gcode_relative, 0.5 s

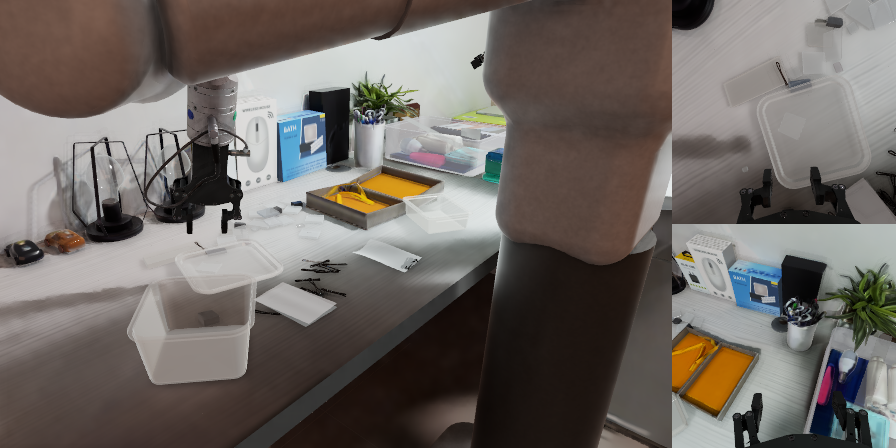R 366 -434 280, 77 30 -56, 39 -92 4, 70. L 395 269 100, 31 -5 -95, -50 -86 -12, 40. Camera -161 605 361, 62 -68 -39, -73 -68 0

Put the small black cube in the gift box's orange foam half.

T2 G91 G1 X-33.8 Y18.0 Z-10.0 A7.4 B17.1 C-8.0 S38.9
